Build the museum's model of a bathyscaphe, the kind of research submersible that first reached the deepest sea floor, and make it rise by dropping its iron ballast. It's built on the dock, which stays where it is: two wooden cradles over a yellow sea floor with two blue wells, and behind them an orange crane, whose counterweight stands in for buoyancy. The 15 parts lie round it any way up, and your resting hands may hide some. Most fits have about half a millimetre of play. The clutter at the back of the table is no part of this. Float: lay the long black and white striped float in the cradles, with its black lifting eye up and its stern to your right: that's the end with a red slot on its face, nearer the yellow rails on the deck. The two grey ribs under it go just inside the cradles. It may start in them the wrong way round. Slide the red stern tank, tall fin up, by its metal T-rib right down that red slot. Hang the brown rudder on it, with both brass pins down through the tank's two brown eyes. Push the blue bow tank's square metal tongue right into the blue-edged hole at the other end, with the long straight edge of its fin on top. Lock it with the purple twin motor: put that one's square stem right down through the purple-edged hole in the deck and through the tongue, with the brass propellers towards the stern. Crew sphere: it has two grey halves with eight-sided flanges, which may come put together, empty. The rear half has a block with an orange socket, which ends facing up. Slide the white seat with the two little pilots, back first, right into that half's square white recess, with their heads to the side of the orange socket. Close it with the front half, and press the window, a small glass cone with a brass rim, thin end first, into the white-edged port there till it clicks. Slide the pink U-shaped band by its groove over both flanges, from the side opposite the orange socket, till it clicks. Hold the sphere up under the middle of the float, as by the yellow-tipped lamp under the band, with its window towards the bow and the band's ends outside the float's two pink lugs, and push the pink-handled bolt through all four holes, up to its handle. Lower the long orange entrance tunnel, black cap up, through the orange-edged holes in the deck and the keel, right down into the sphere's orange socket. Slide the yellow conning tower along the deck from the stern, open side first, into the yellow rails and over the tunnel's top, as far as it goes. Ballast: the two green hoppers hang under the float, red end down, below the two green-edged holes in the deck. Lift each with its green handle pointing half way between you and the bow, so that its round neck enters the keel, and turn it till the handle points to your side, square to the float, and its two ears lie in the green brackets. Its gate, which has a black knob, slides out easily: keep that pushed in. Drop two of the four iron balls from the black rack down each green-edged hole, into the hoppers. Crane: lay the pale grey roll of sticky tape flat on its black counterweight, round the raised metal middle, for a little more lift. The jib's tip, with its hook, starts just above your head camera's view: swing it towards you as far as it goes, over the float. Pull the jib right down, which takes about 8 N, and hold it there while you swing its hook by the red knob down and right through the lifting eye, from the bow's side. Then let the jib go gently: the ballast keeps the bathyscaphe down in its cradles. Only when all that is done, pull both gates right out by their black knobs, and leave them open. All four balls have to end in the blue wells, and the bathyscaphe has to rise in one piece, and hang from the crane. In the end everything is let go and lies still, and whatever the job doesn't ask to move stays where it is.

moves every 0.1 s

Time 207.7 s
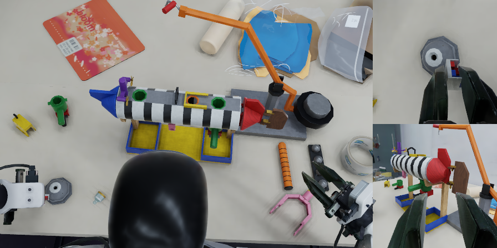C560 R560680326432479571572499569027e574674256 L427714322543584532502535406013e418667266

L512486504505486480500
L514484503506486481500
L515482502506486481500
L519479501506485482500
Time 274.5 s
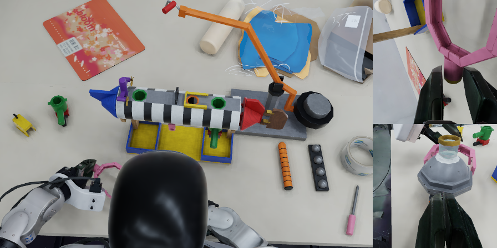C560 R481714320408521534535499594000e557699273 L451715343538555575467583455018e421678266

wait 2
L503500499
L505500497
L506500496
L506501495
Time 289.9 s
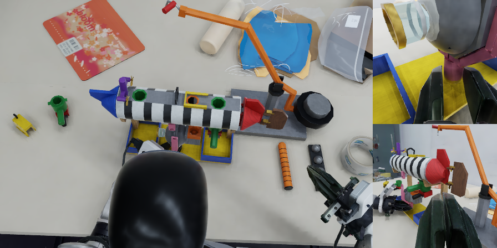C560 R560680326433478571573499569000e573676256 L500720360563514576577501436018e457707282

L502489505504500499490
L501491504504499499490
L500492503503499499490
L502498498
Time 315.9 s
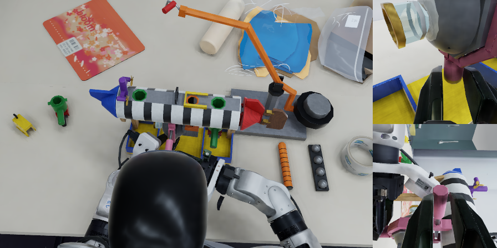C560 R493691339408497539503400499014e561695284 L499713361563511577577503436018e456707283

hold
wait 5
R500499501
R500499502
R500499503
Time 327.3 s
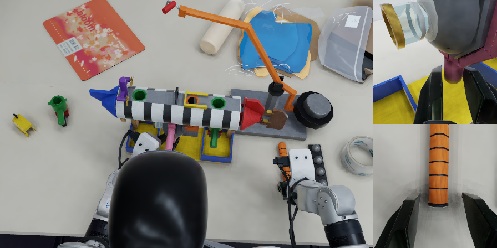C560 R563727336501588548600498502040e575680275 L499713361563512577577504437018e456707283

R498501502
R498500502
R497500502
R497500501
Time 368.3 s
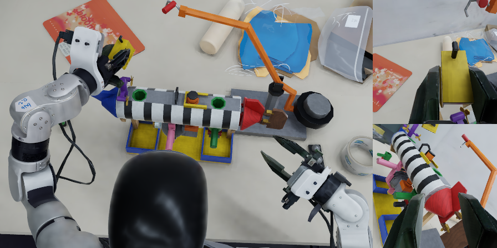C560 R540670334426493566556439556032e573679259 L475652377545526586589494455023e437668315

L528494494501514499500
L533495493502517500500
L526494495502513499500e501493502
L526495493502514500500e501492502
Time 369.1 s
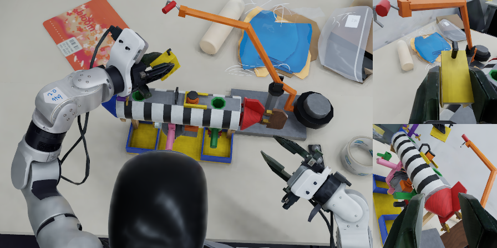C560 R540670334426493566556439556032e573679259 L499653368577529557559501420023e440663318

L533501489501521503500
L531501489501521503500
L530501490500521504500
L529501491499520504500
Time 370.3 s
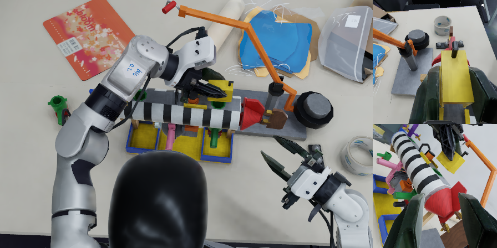C560 R540670334426493566556439556032e573679259 L524662358586550496493503400023e461651324

L504502499500503499500
L504503499
L504503499499502499500
L504502498
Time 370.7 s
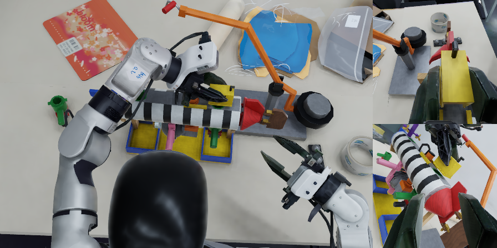C560 R540670334426493566556439556032e573679259 L524665357585552493490503401023e462652324

L505501498499502499500
L504499499
L503496500
L502494501
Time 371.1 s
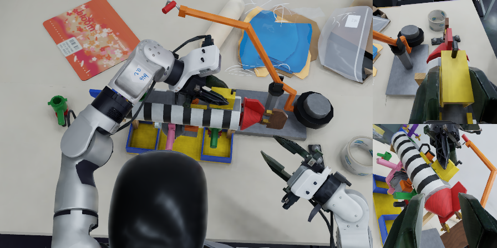C560 R540670334426493566556439556032e573679259 L525666356585553491488502401023e463653324

L502494501
L502494501
L502494500
L502493500
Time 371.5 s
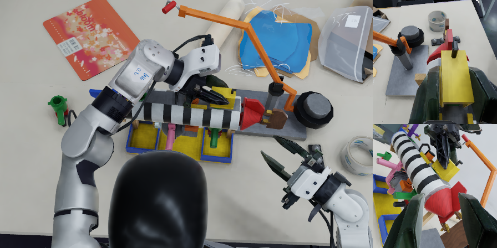C560 R540670334426493566556439556032e573679259 L525666356585552491488502401023e463653324

L501495500
L501497500
L501498499
hold
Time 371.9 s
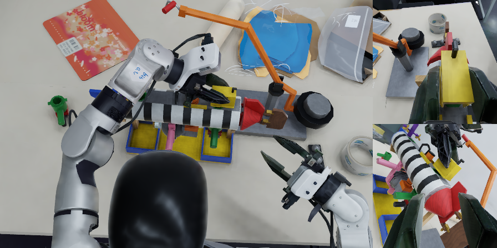C560 R540670334426493566556439556032e573679259 L525665356586551491489502401023e463653324

hold
hold
L499500500
L499502500
L498503500
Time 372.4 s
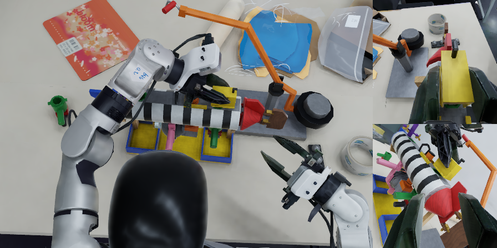C560 R540670334426493566556439556032e573679259 L525665356586551491488503401023e463653324

L498504501
L497505501
L498506501500500500500
L498505501
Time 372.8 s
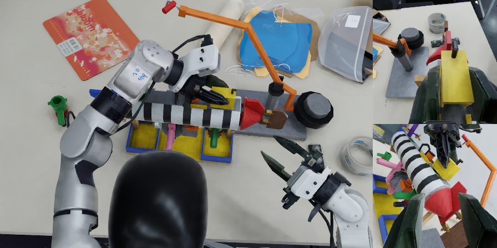C560 R540670334426493566556439556032e573679259 L525666356586551491488503401023e463653324

L499503501
L498503501
L498503501
L499503501
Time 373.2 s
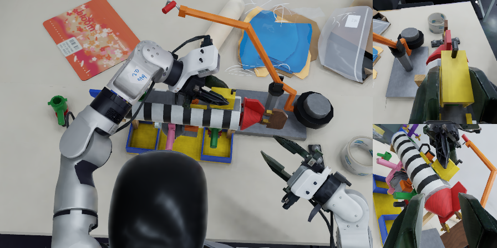C560 R540670334426493566556439556032e573679259 L525666356586551491488503401023e462654324

L499502501
L499502501
L499502501
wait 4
L499500501
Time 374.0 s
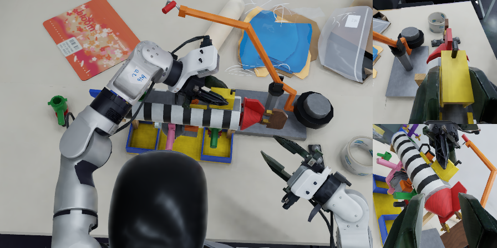C560 R540670334426493566556439556032e573679259 L525667356586551491488503401023e462654324

L498500501
L497500500
L497500499
L498500499
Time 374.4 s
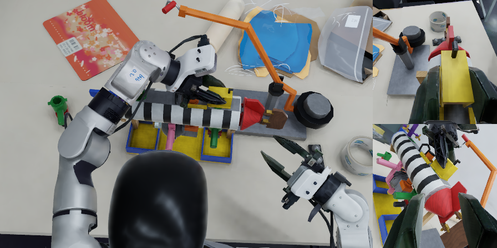C560 R540670334426493566556439556032e573679259 L524667357586551492489503401023e462654324

L498500499
L497500499
L496500500
L496500500
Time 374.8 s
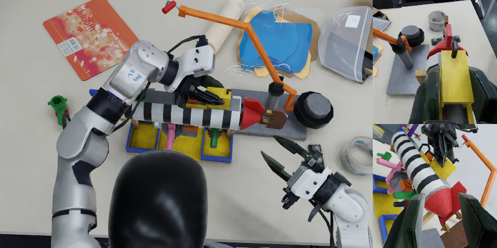C560 R540670334426493566556439556032e573679259 L523667357586551491488503401023e461654324

L496500500
L494500500
L493500501
L493500501
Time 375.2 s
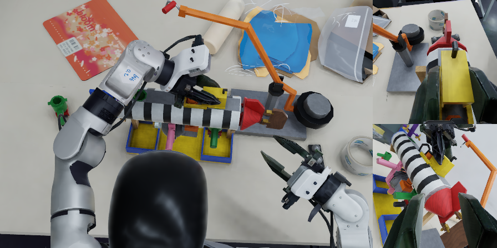C560 R540670334426493566556439556032e573679259 L521667357586551491488503401023e459654324

L493500501
L493500501
L493500501
L493500501
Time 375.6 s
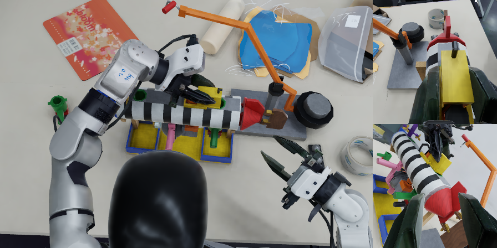C560 R540670334426493566556439556032e573679259 L519667357586551491488503401023e458654324

L493500501
L493500501
L493500501
L493500500
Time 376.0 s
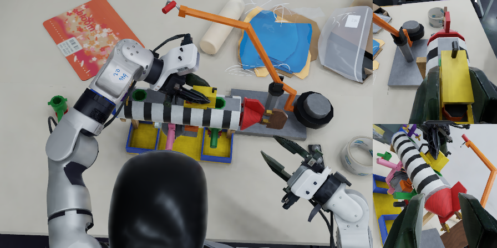C560 R540670334426493566556439556032e573679259 L516667357586551491488503401023e456654324

L494500500
L494500501
L495500501
L496500500
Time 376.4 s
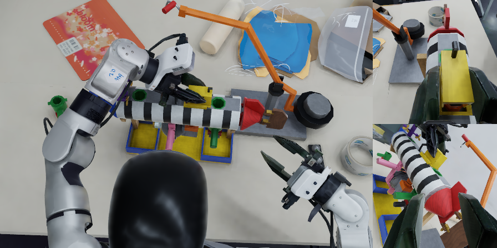C560 R540670334426493566556439556032e573679259 L514667358586551491488503401023e455655324

L497500500
L498500500
L498500500
L498500500
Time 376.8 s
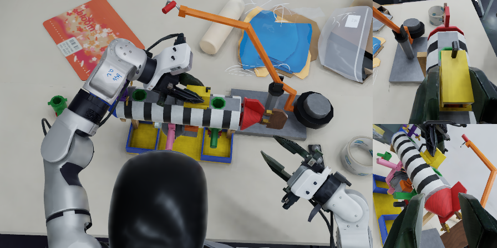C560 R540670334426493566556439556032e573679259 L513667358586551491488503401023e455655323

L498500500
L497500500
L497500500
L498500501
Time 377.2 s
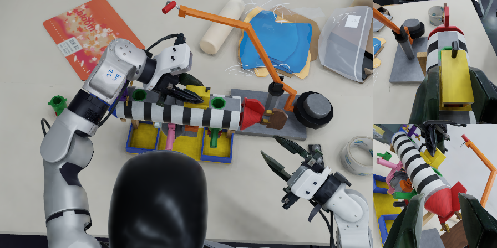C560 R540670334426493566556439556032e573679259 L513667358586551491488504401023e454655323

L498500501
L498500501e497496499
L498500500e497496499
hold
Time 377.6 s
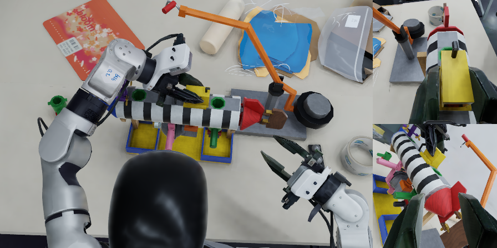C560 R540670334426493566556439556032e573679259 L513667358586551491488504401023e454654323

hold
hold
hold
L499500501500499500514
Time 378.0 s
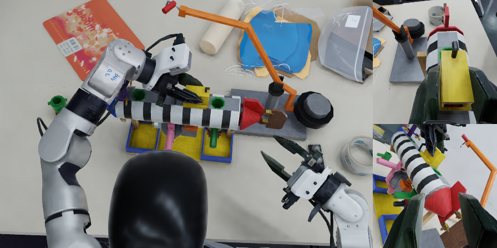C560 R540670334426493566556439556032e573679259 L512667358586551491488503401025e454654323

L499500500500500500513
L502499499501501500508
L504499498
L503499499
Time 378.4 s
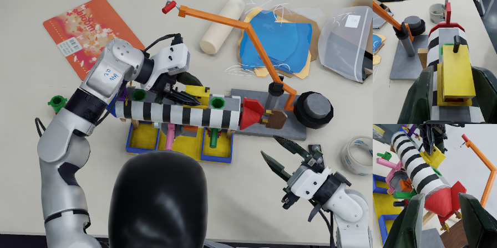C560 R540670334426493566556439556032e573679259 L512667358585552492489503401035e453654323

L503498499
L502498499
hold
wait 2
L491494500
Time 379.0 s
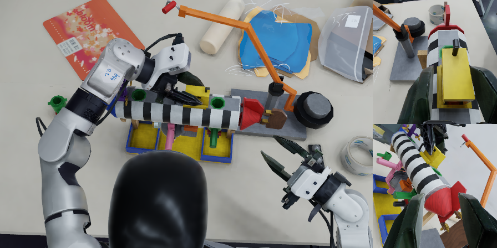C560 R540670334426493566556439556032e573679259 L512667358585551491488503401035e453653323

L482489501
L475483501
L473482500500498499500
L480486497497492495500
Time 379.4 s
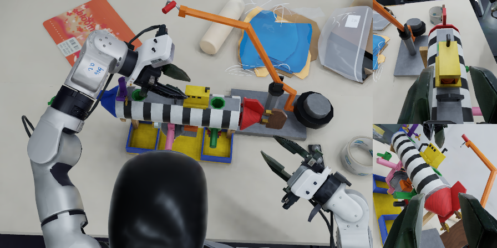C560 R540670334426493566556439556032e573679259 L504661358586550493490504401035e449651321

L488489494493488490500
L495493489492486487500
L496493488492485487500
L496493486494485487500
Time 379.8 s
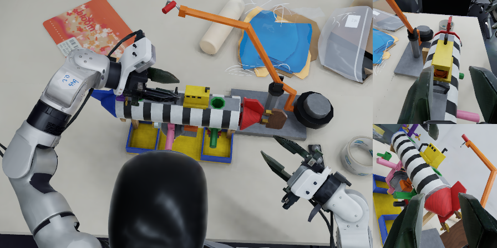C560 R540670334426493566556439556032e573679259 L501659355592538506509495401035e439656317

L496494486494484486500
L494497485495483486500
L494497485497483486500
L492500484499483487500
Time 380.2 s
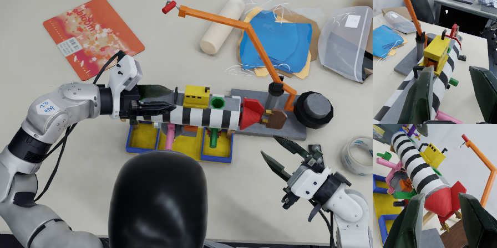C560 R540670334426493566556439556032e573679259 L498661351594526525529484406035e430663308

L491501485500483487500
L489505486502482488500
L487507487503481488500
L484514488505480489500
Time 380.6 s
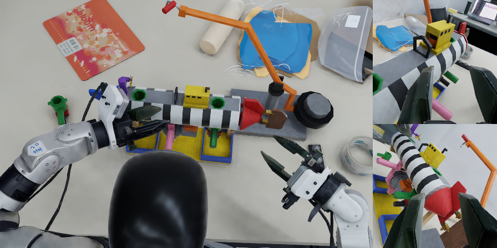C560 R540670334426493566556439556032e573679259 L494668346588515545548476415035e423670296

L482517489507480490500
L487507494508487494500
L487508497508488496500
L483520498505487496500
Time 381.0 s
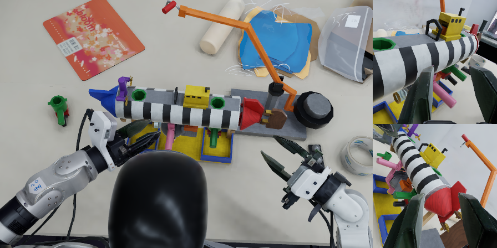C560 R540670334426493566556439556032e573679259 L489674344579505561560474424035e421677284

L481528497503487496500
L480526499504487496500
L479529499502487497500
L476536500500487497500
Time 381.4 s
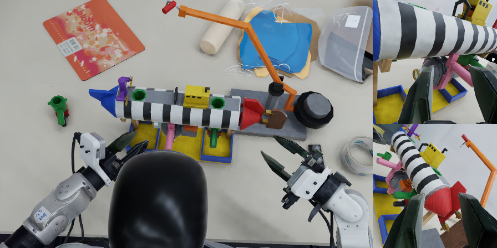C560 R540670334426493566556439556032e573679259 L482683344567498574570471435035e423685274

L475535501499488496500
L474535502497487495500
L476534502496488496500
L474533503495488495500
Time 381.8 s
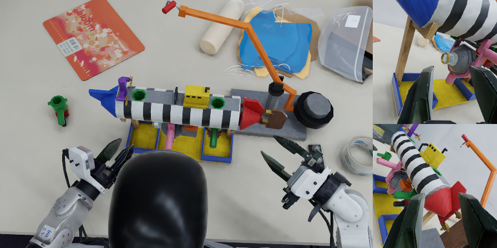C560 R540670334426493566556439556032e573679259 L473694347554495584577464448035e428690267

L472533504493488495500
L476529503493489495500
L474527504492489494500
L470527506491487493500
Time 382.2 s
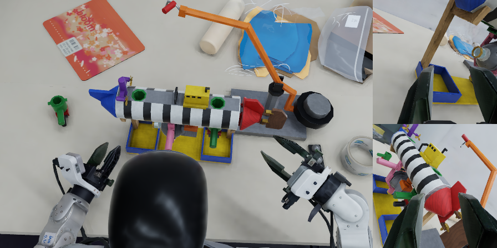C560 R540670334426493566556439556032e573679259 L464702350541497591581454462035e431694266

L475521504492489495500
L473518506492488494500
L470519508491487493500
L475517506492490495500
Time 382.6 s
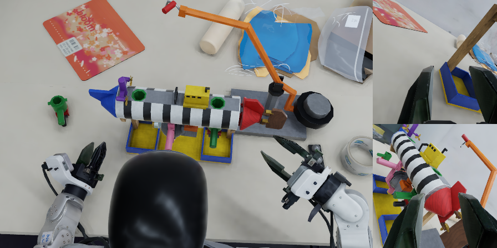C560 R540670334426493566556439556032e573679259 L454707354527502596581445479035e433695267

L474517506492489495500
L469517509491487494500e505505503
L474515507492489495500
L472515507492489495500
